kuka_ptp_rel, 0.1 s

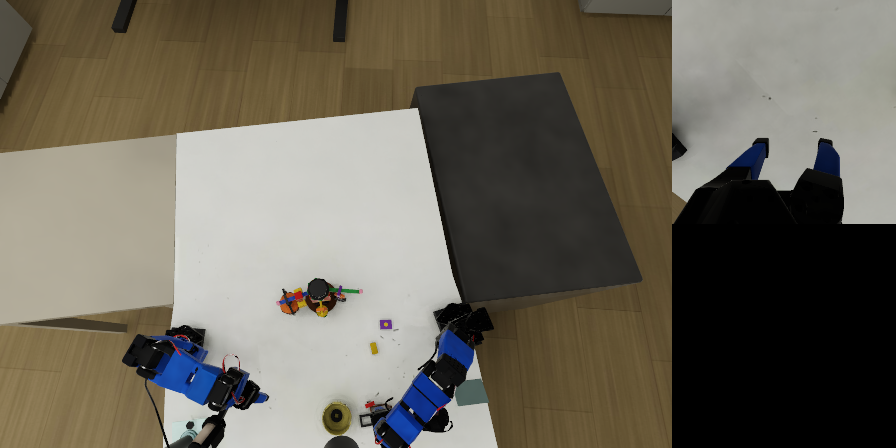R joints -31 39 -29 79 -123, -169 -115 32, -1 2 -100, -99 -13 0, 22. L joints 21 -15 18 85 -4, -85 148 93, -2 -3 -100, -58 -82 4, 45. Camera -25 -43 894, 33 -1 -94, -8 -100 -1

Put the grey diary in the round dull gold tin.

R: PTP_REL {A1 0.03, A2 0.04, A3 -0.07, A4 0.04, A5 0.01}
R: GRIP(23.0)
L: GRIP(45.6)
